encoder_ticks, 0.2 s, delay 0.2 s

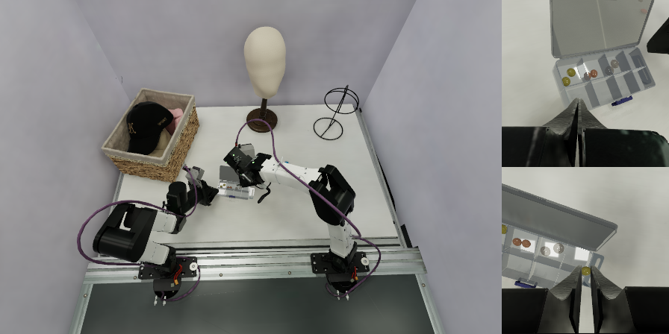R joints 51 113 86 -40 21 38, 308 14 60, 51 6 -86, 16 -99 2, 10. L joints -16 83 9 54 23 -15, 284 145 40, 72 -61 -32, -50 -78 37, 0. Camera -170 16 945, 53 -1 -85, -3 -100 0
2625,3337,3028,1593,2287,2475,10,1867,2990,2153,2658,2313,1873,0

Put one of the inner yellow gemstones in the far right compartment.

2629,3344,2983,1677,2289,2468,0,1872,2996,2149,2626,2312,1874,0
